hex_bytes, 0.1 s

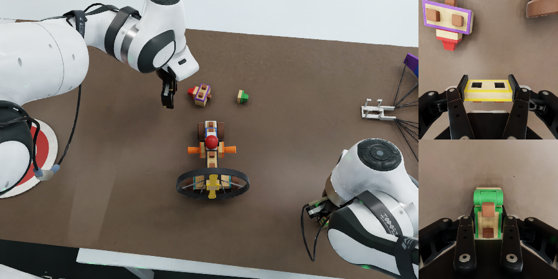R 291 844 254, 1 100 0, 94 -1 34, 32. L -117 794 594, -6 100 -2, -12 -2 -99, 64. Camera 859, -1 87 49, 100 1 0

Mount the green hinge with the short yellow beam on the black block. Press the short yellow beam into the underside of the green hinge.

7FE8047F7800800800FFE7F38287C37DB78973BBCB
